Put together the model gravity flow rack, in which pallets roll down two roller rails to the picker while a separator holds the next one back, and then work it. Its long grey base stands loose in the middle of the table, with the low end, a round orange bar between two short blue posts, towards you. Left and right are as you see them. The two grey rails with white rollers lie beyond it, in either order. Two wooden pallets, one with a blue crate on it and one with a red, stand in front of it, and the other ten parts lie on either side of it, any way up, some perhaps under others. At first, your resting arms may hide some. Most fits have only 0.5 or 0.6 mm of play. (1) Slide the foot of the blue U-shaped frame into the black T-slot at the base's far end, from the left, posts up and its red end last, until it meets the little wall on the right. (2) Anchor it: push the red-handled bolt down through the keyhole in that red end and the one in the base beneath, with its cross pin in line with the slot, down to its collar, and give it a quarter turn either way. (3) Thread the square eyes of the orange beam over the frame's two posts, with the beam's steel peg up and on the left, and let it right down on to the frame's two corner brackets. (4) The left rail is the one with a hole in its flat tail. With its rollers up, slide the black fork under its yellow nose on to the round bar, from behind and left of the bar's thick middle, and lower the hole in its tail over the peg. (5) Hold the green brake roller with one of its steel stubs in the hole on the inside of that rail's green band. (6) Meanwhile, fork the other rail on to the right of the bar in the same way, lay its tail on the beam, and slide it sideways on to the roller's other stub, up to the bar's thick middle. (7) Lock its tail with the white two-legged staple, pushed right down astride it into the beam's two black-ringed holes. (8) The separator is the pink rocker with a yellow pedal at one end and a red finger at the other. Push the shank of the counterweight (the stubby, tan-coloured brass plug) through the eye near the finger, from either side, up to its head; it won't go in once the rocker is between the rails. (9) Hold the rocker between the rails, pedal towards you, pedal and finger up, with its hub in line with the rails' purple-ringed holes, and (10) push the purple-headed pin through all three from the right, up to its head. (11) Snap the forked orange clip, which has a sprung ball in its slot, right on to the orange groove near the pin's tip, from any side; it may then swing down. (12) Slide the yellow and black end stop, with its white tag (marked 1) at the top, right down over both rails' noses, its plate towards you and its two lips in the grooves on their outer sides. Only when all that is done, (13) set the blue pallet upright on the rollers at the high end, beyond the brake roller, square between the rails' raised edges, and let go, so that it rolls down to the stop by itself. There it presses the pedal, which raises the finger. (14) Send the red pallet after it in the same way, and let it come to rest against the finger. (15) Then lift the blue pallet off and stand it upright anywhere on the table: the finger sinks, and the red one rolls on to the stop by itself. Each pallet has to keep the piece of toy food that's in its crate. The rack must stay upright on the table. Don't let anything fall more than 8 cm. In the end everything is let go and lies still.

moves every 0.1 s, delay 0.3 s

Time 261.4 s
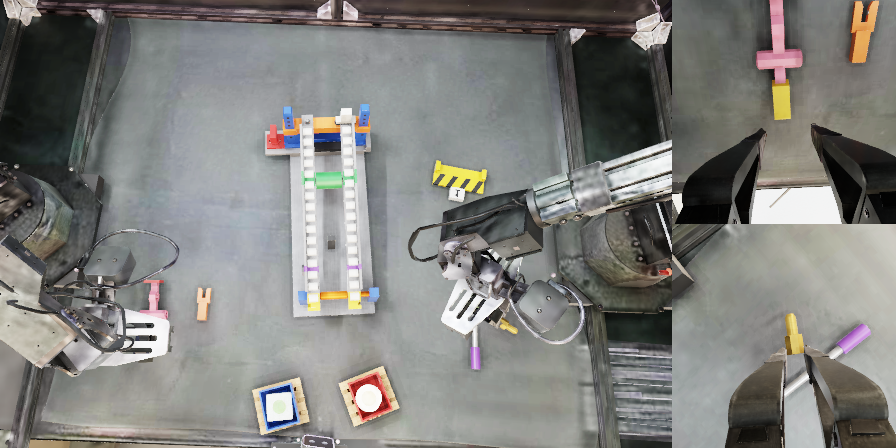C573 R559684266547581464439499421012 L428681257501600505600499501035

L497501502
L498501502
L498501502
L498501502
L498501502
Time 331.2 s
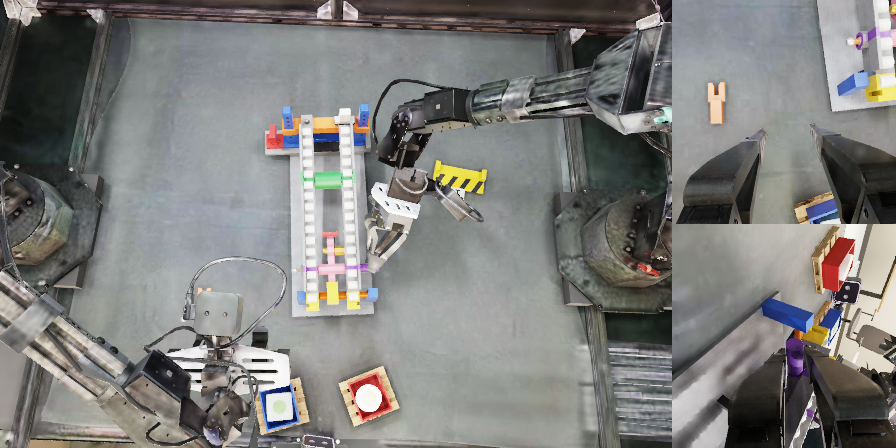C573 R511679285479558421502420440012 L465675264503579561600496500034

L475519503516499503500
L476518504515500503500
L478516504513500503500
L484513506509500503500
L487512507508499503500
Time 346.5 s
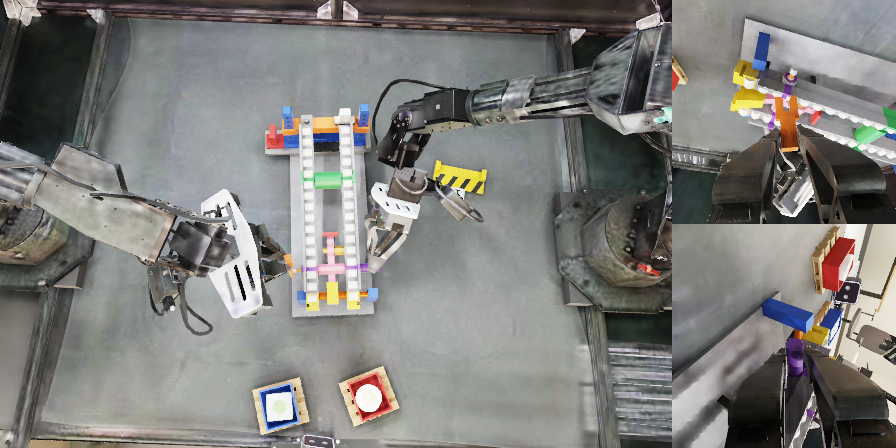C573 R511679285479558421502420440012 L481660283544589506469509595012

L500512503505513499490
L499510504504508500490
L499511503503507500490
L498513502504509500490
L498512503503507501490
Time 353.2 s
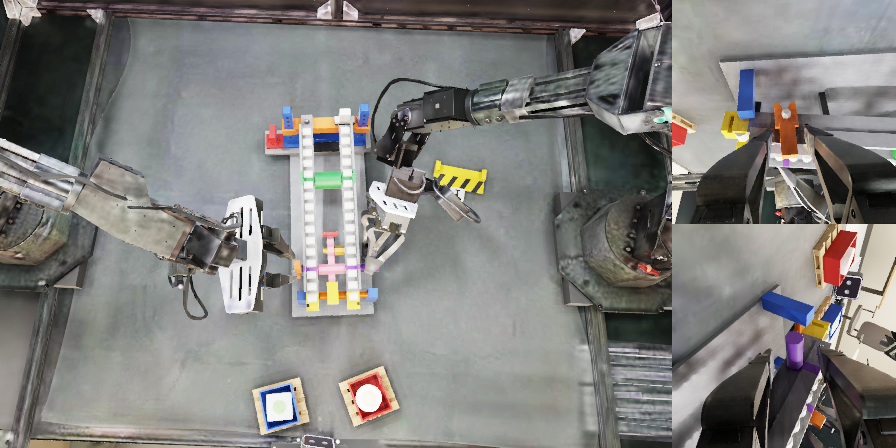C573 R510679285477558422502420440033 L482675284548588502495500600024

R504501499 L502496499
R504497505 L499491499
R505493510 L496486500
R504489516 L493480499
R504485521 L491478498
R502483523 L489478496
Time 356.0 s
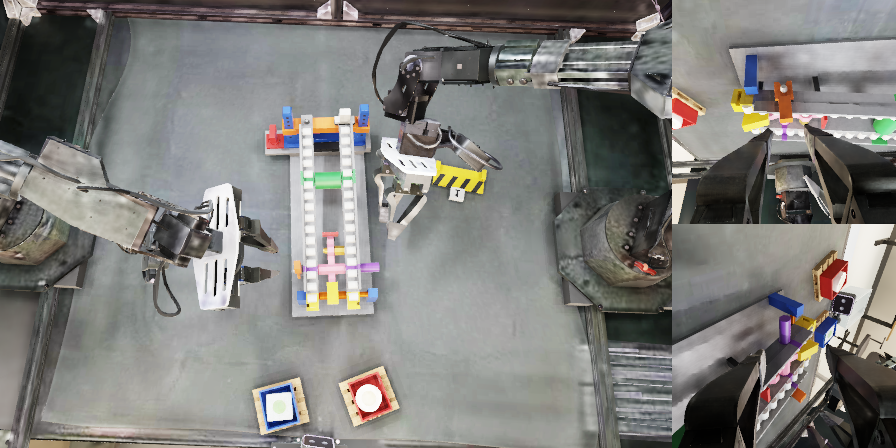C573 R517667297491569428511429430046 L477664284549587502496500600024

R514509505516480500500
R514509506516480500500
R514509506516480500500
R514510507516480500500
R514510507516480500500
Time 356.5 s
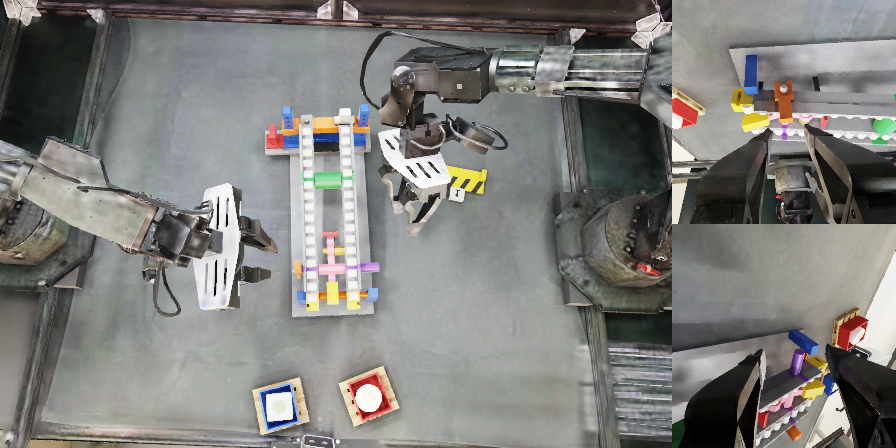C573 R524669300510584446529446421046 L477664284549587502496500600024

R515511507516480499500
R517511506516480498500
R517512507516479498500
R517512506516479498500
R517513507516480498500
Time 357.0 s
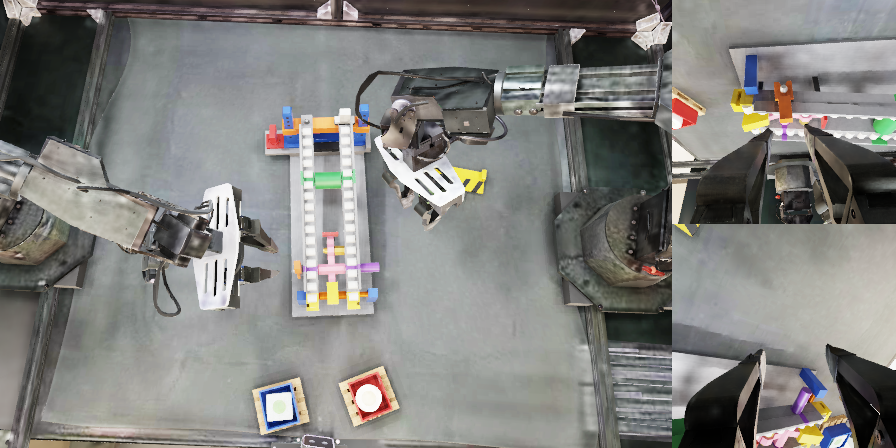C573 R529672304521594472551465421046 L477664284549587502496500600024

R517512507516479498500
R517512508516479498500
R517512508516479498500
R517512508516479498500
R516511508516479498500
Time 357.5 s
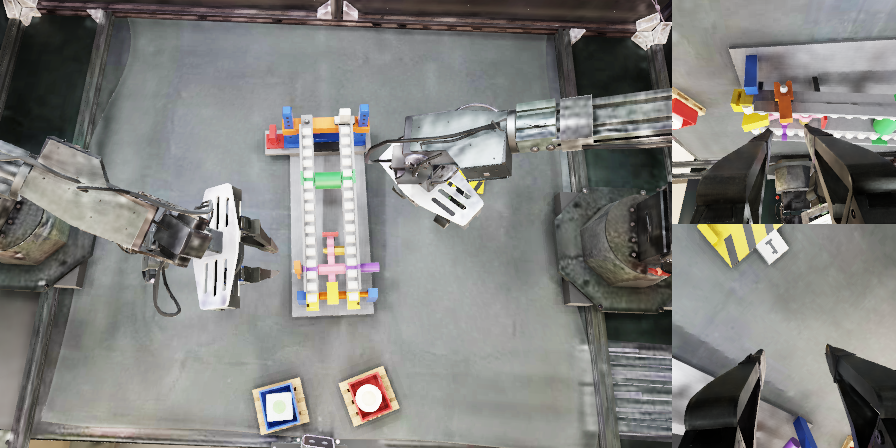C573 R535676307527596498569480430046 L477664284549587502496500600024

R516511509516480498500
R516512509517480497500
R515511509516481497500
R511508506511485498500
R510507505509487498500
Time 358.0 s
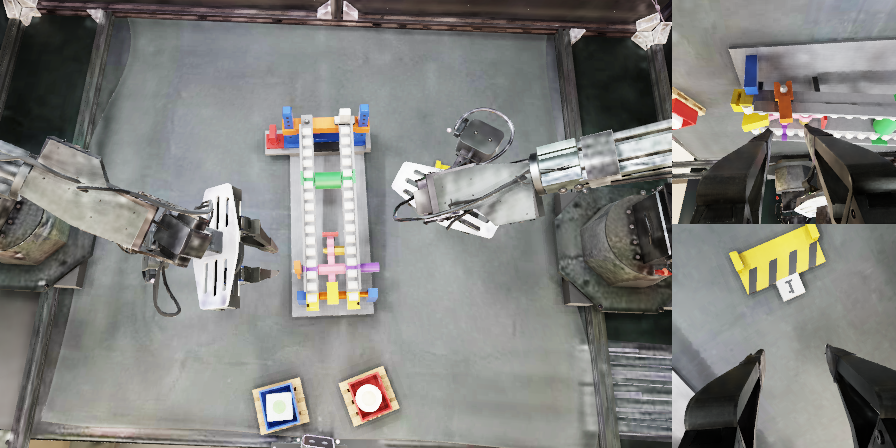C573 R541680311524592531587494451046 L477664284549587502496500600024

R510507506509488498500
R510507505509488497500
R508507504508489497500
R508507504508489497500
R509507504509489497500
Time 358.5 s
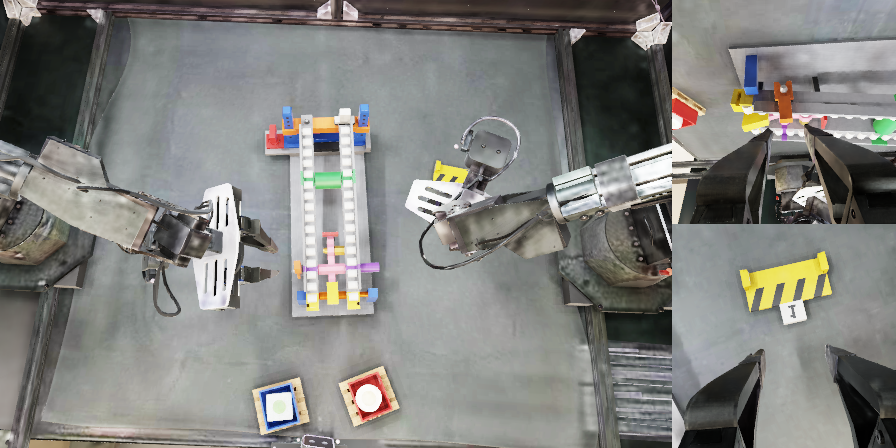C573 R545682313517586548594500466046 L477664284549587502496500600024

R508507503507490497500
R506505502505493497500
R505504502503496498500
R504504501502496498500
R504504501501496497500
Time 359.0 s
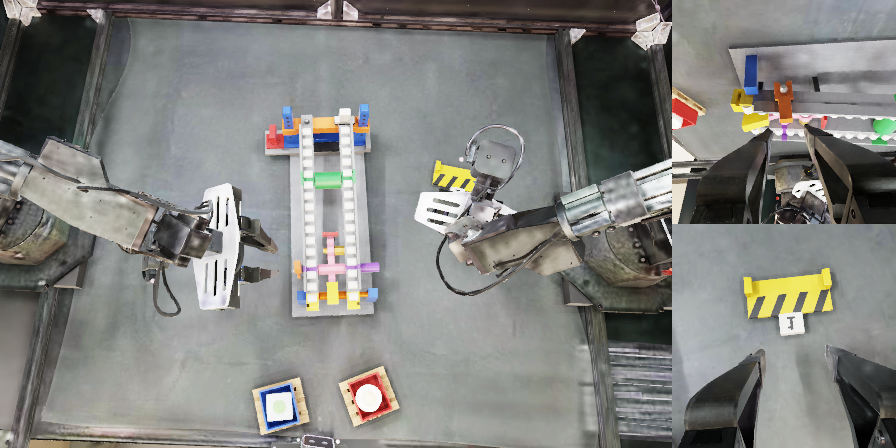C573 R547683314512581558597502477046 L477664284549587502496500600024

R503504500501497497500
R504504501501497497500
R504503501501497497500
R502503500501498498500
R501502500
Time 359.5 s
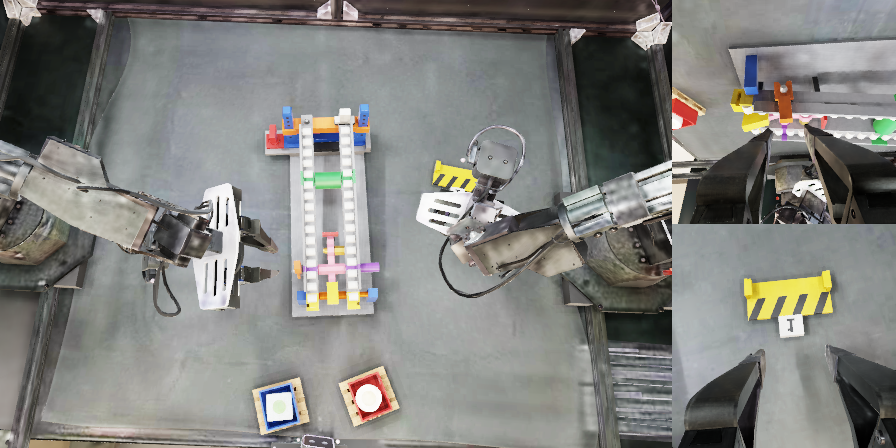C573 R548683315511580559597503478046 L477664284549587502496500600024

hold
hold
hold
hold
R500508505
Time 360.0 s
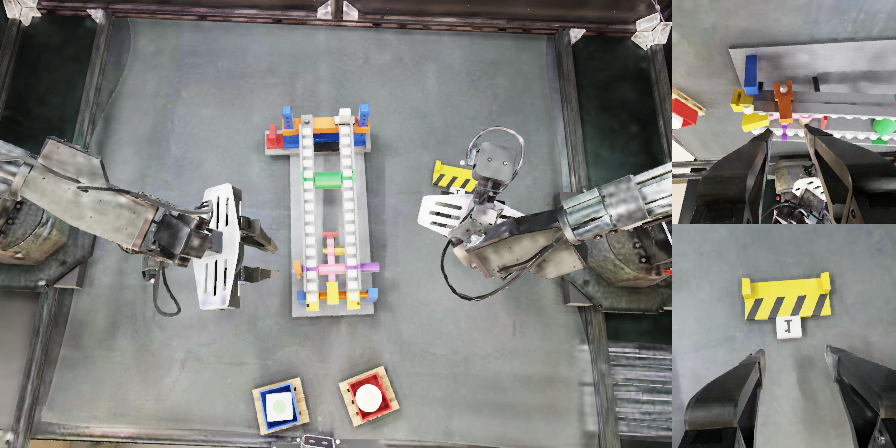C573 R548684315511579560598501480046 L477664284549587502496500600024

R500514510500499499500
R500514511
R501512511
R501511510
R501509509
R501506507
R501505506
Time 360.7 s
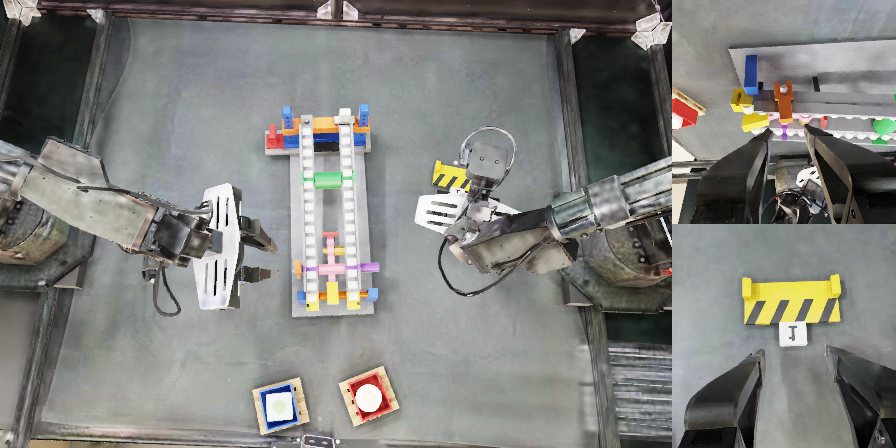C573 R548689317511579560599500483046 L477664284549587502496500600024

R501506507
R502506508
R502507508
R502505506
R502502504
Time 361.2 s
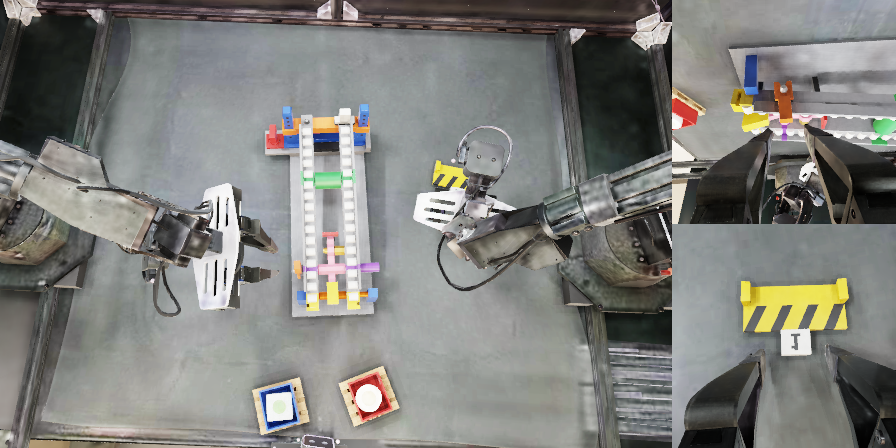C573 R548692320511579560599500483046 L477664284549587502496500600024

R501501503
R501500502
R501500502
R501500502
R501500502
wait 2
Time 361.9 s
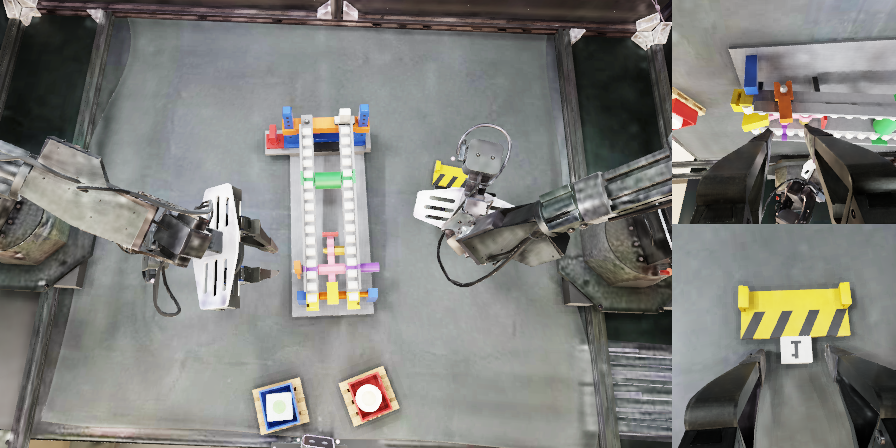C573 R549693321511579560598500483046 L477664284549587502496500600024

hold
hold
R500500499501500500460
R500500500501500500460
R500500500501499500469
R500500500500499499478
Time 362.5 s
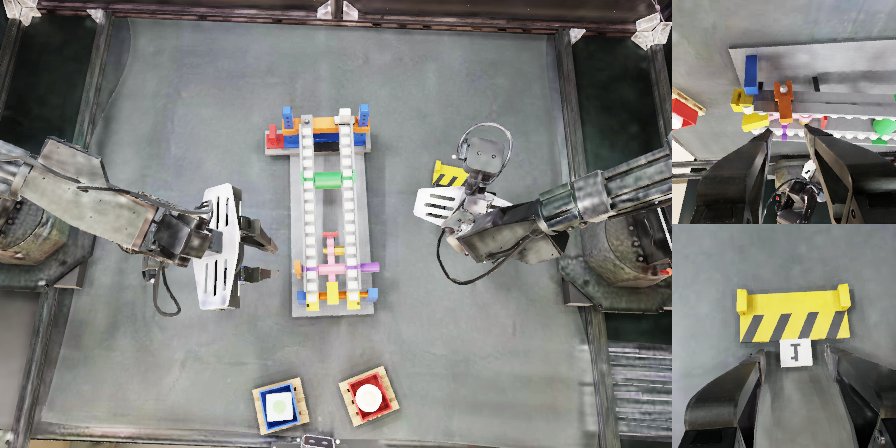C573 R549693321511579560598500481039 L477664284549587502496500600024

R500500499500499499478
R500500499500500500478
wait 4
R500491499
R500482500
R500475500
R498472500
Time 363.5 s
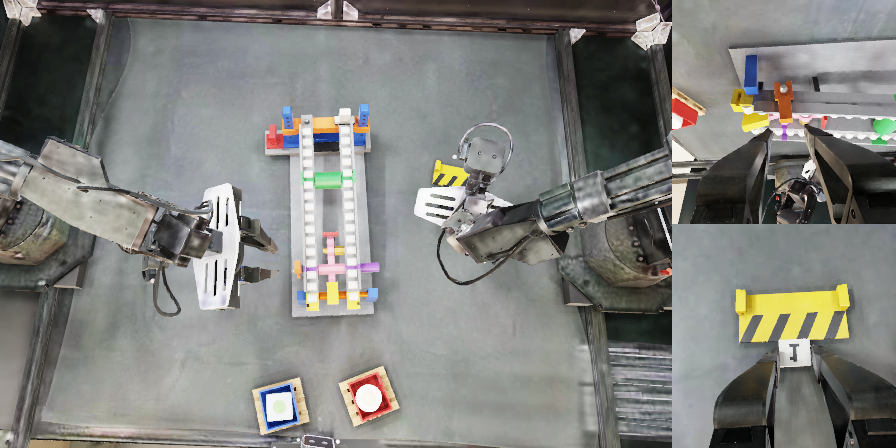C573 R549693322512579560598500481023 L477664284549587502496500600024

R495480499
R494489499
R493494499
R492495499
R492495499
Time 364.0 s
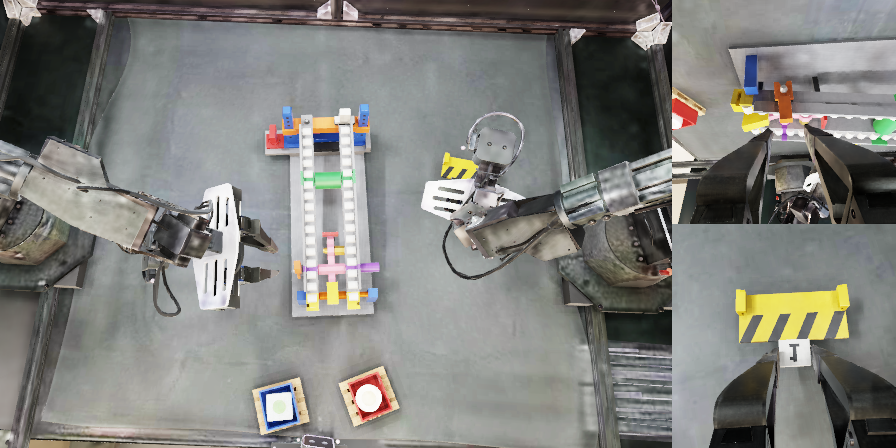C573 R551686322514579560598498481023 L477664284549587502496500600024

R493495499
R495496499
R497498499
R498499500
hold
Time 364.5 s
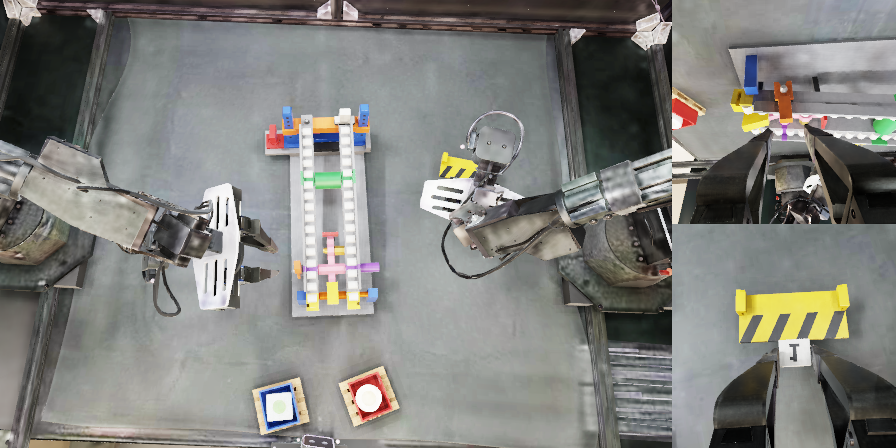C573 R550685322512579560598499481023 L477664284549587502496500600024

hold
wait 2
R494494493495499500490 L491497506
R488488486491498501490 L482494510
R483483480487497502490 L472491517
R481480478484497503490 L468490521
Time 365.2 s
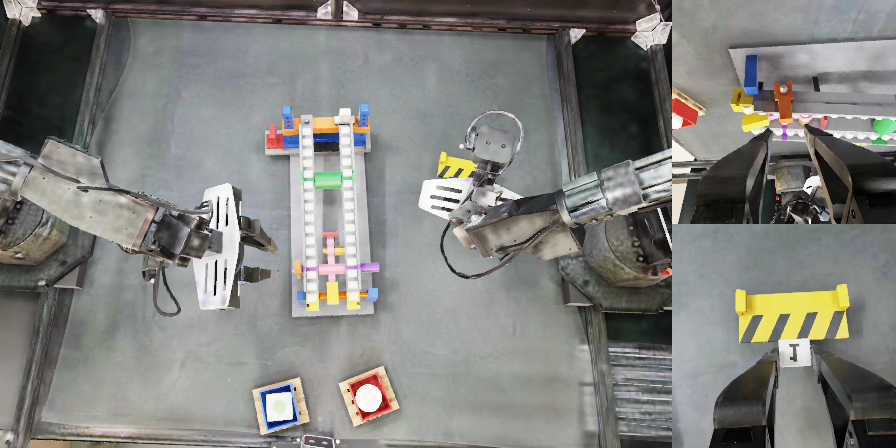C573 R549684321512580559598500481023 L477664284549587502496500600024

R483483481486499503490 L472492519
R482481481486500503490 L472494519
R479479478484498502490 L469494520
R482482482486499503490 L474496517
R482482482486499503490 L478497514
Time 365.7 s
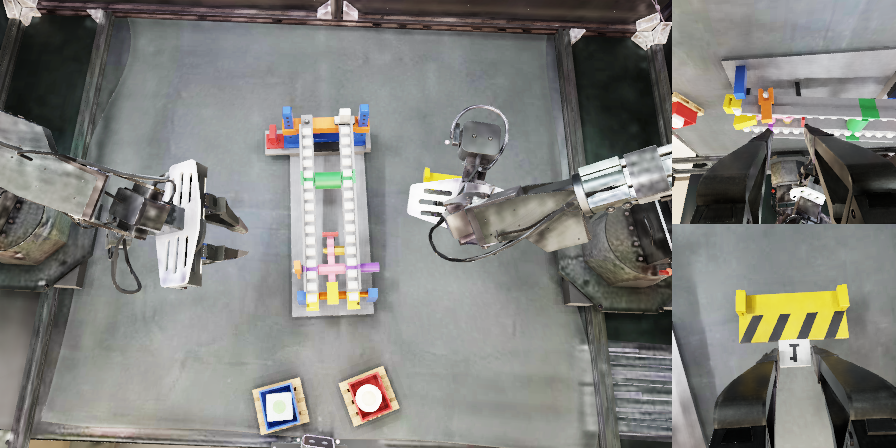C573 R542678313506589545599499487023 L467659289550587502497500600024

R480479479484499503490 L479498513
R482481483487499503490 L483500511
R481481482486499503490 L490503507
R478479478484498503490 L496505504
R481482482486499502490 L498505503
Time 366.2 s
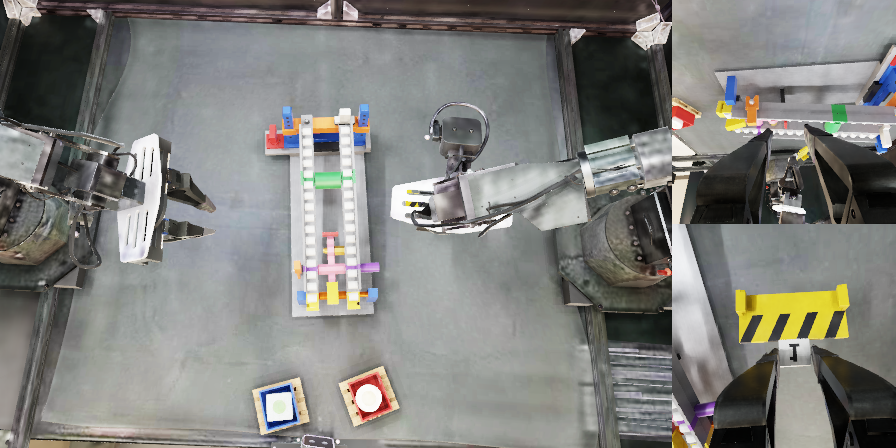C573 R534670303502597524600500492023 L457655296550586501497500600024

R481484482486499502490 L498505503
R478483478484498502490 L498505502
R481487483487499502490 L499505502
R479492481485498501490 L499504502
R475494476482497502490 L499504501
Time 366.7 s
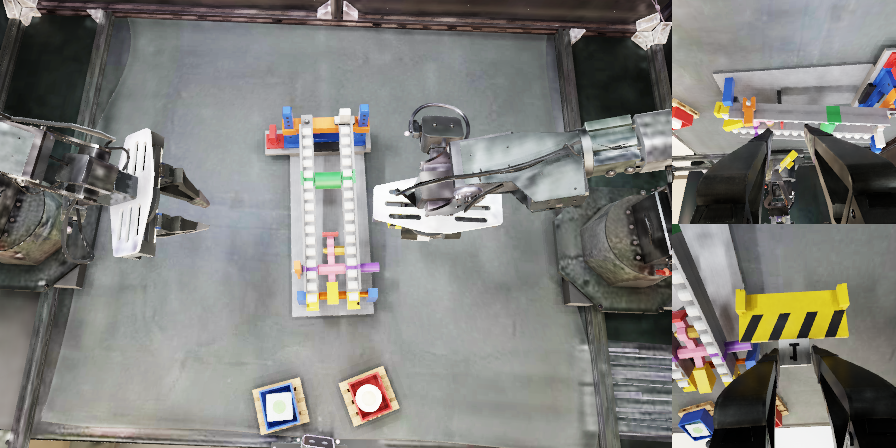C573 R525661293498600501600503497023 L455655297550586502496500600024

R471496471479497503490 L500502501
R470497470478497503490
R469499470478497503490
R469499472478498503490
R478499482485499502490
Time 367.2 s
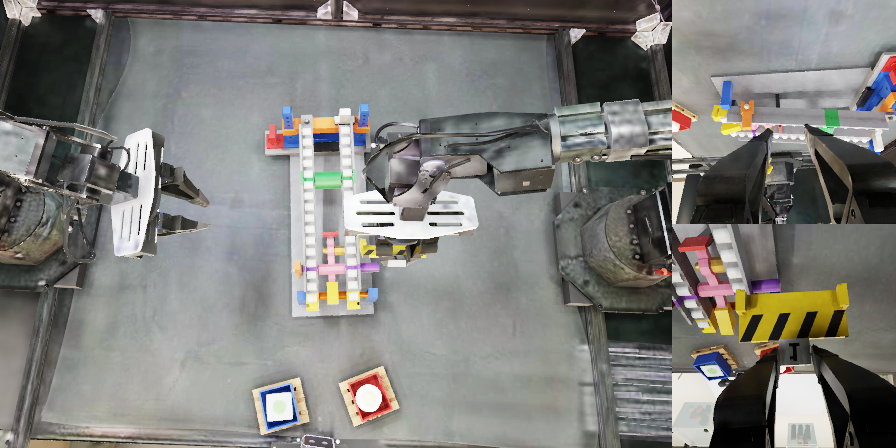C573 R516657282495597475600506502023 L454655298549587502496500600024

R480501485487500502490
R481504485488499502490
R482505485488499502490
R485503490491500501490
R488505494493501501490
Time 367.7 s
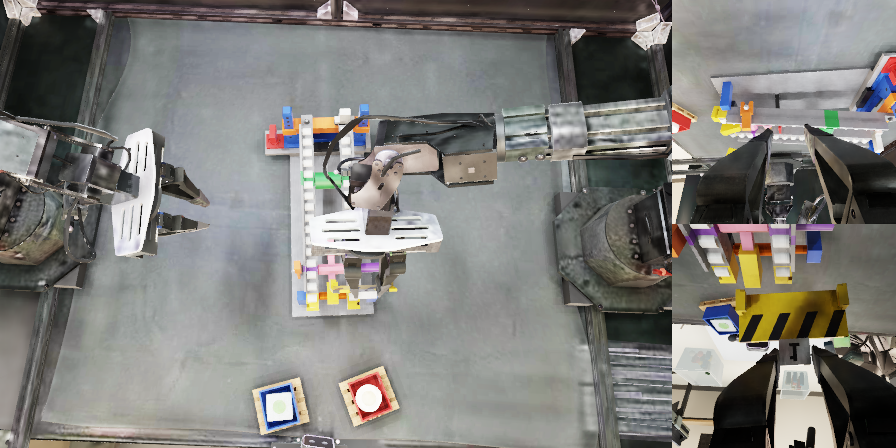C573 R507657273494588453599509505023 L454656298549587502496500600024

R490506496495501501490
R490507497495502501490
R491506498496502501490
R492506498496501501490
R492506499496501501490
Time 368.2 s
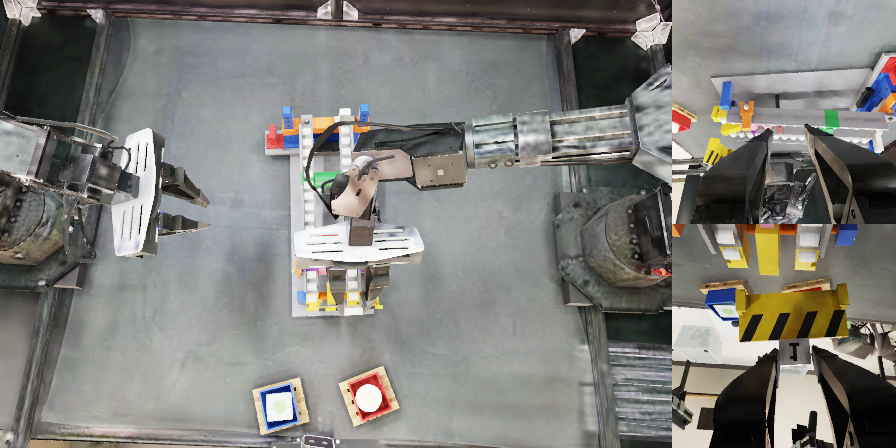C573 R502660267494582443599511506023 L454656298549587502496500600024

R492506499496501501490
R493504500497502501490
R494501501498502501490
R496500501
R496500502
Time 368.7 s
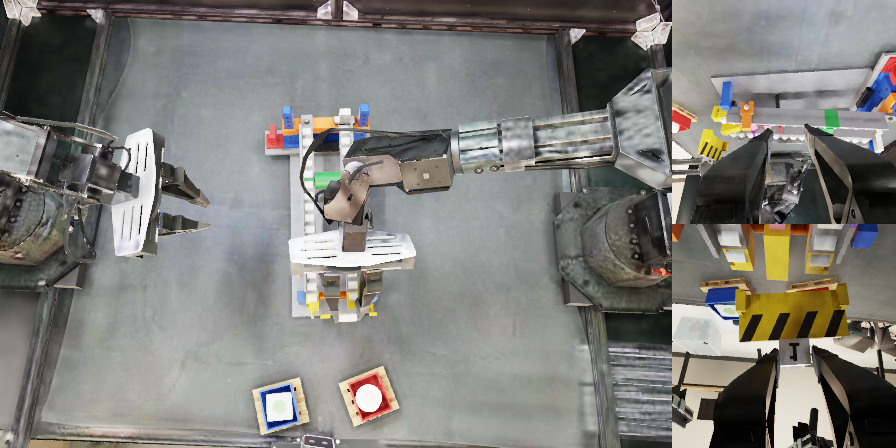C573 R501663265495579439599512507023 L454656298549587502496500600024

R496500502
R496500502
R497499502
R498499501
R498499501
hold
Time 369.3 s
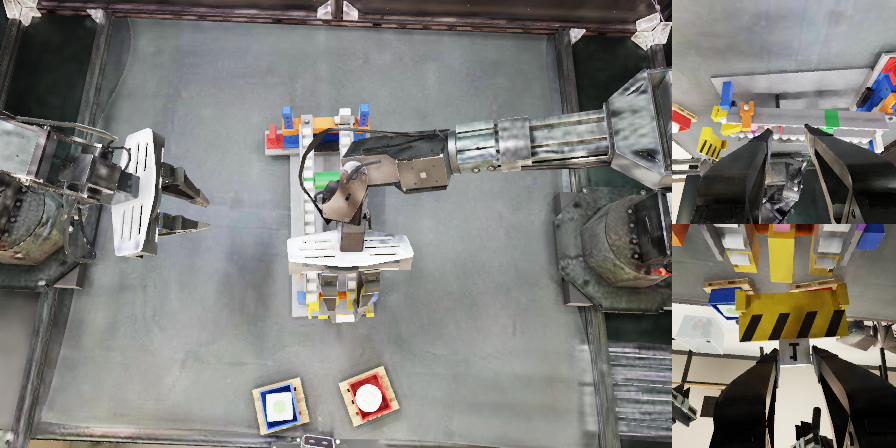C573 R500663265493578438599513506023 L454656298549587502496500600024

hold
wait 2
R501503501
R501506502499499500490
R501509503
R502511503
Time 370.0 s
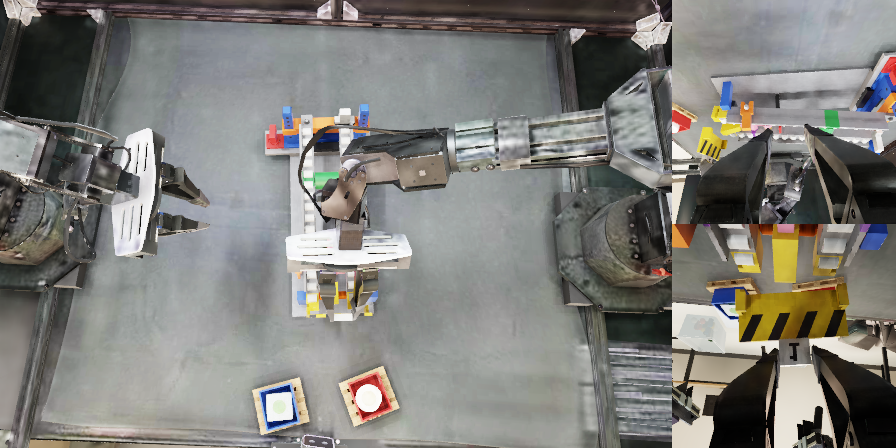C573 R499663266493578438599513505023 L454656298549587502496500600024

R503512502
R504512501
R505509500
R505510500
R505510500
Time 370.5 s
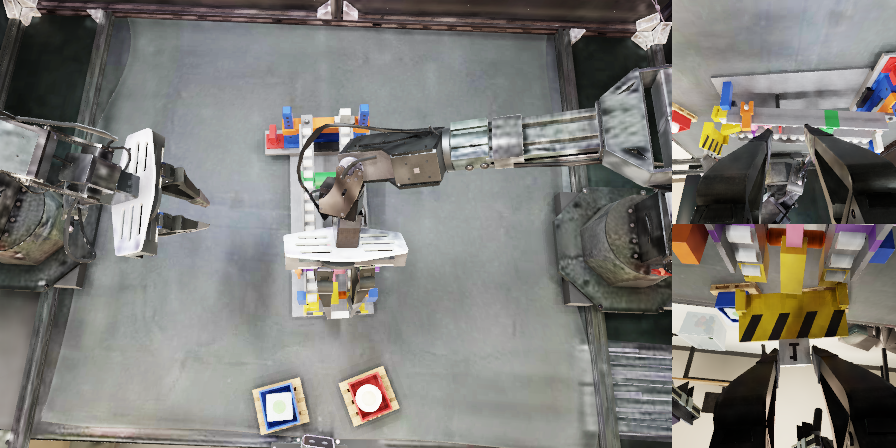C573 R498665267492577437599515506023 L454656298549587502496500600024

R505510500
R505510501501499497490
R505510500
R505509500
R505509500
R505509501
R505509501
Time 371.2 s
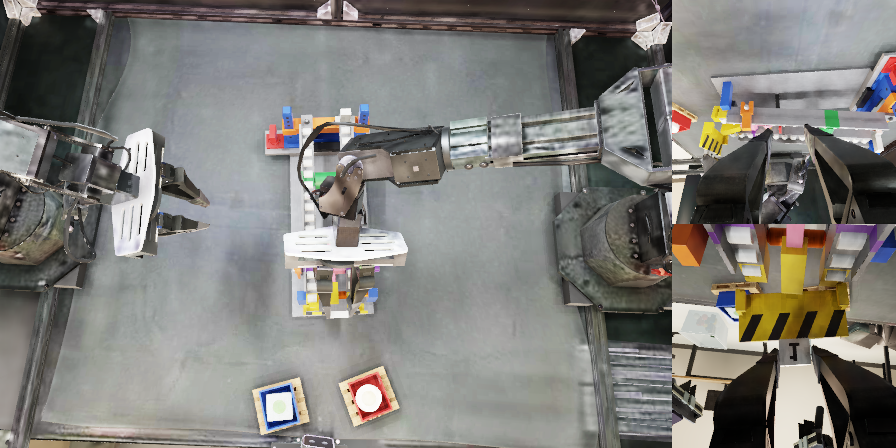C573 R498665267491577436599515505023 L454656298549587502496500600024

R505509501
R505509501
R505509501
R505509500
R505509501
R505509503
R504509505
R504509506501498498490
R504509508501498498490
R504509507502498498490
R503509507502499498490
R500506505
R497502503
R496501503
R494502503
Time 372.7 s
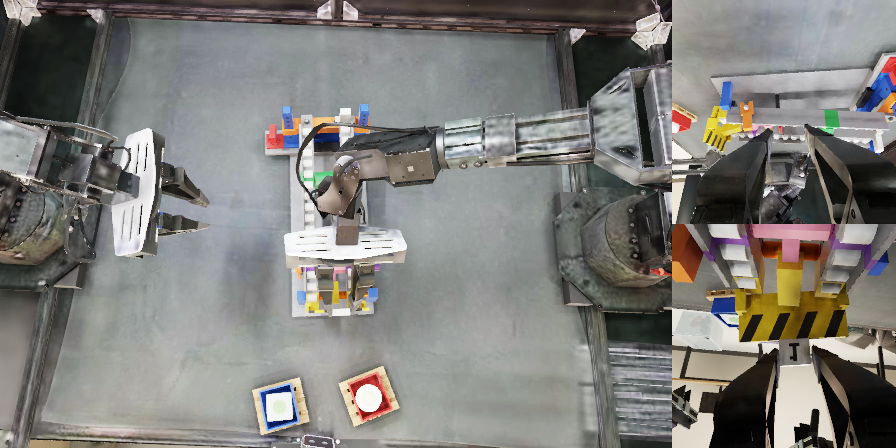C573 R499667268494577437599514507023 L454656298549587502496500600024

R495500503
R497498503
R497496503
R497496503
R497497503
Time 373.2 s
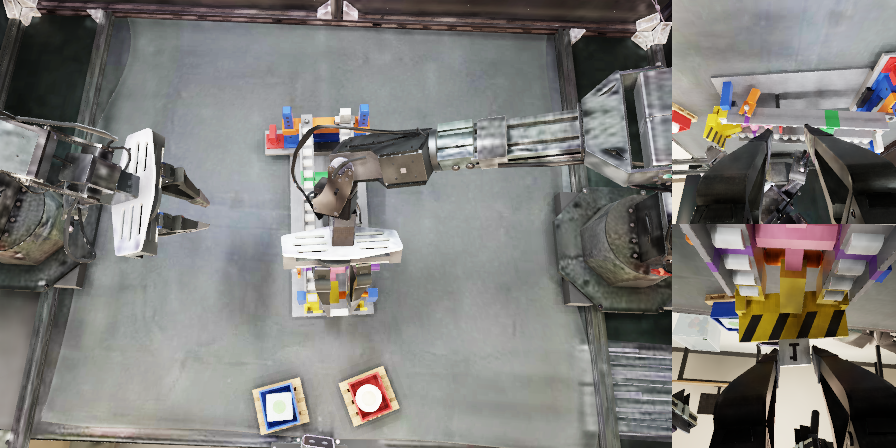C573 R498668268495577437599512508023 L454656298549587502496500600024

R497496503
R497496502
R497497502
R497498502
R497498502
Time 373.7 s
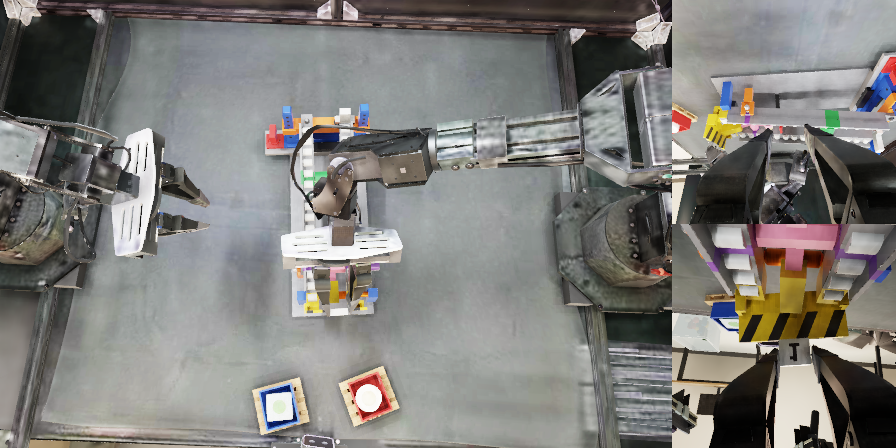C573 R498668268496577437599512508023 L454656298549587502496500600024

R498498502
R498498502
R498499502
R499499501
R499499502
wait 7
R499500501500501499490
R499500500500501498490
R498501500500501497490
R499503500500500495490
R500505500500500494490
R500506500500500494490
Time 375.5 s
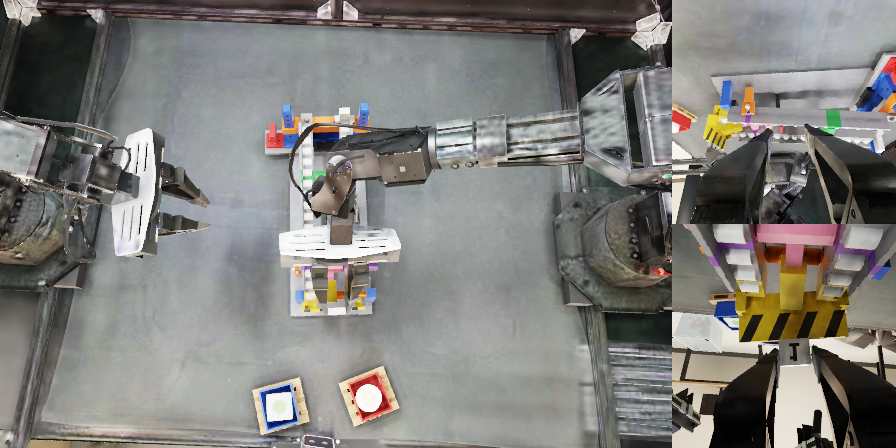C573 R497667268495577437599512507023 L454656298549587502496500600024

R500506499501501494490
R501506499501501494490
R501507498501500494490
R501508498501500493490
R502508498501500495490
